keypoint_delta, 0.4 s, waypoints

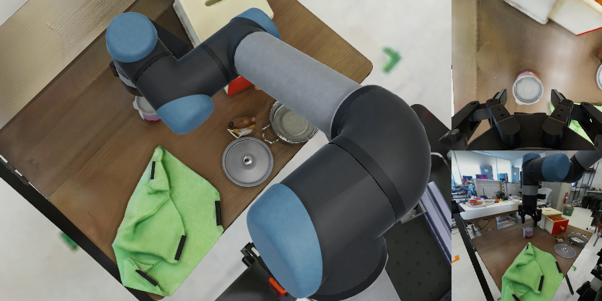R -138 1354 442, 0 100 0, 82 0 -58, 72. Camera 1438, 0 97 24, 100 0 0

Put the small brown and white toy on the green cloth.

R663478465527501532473501471
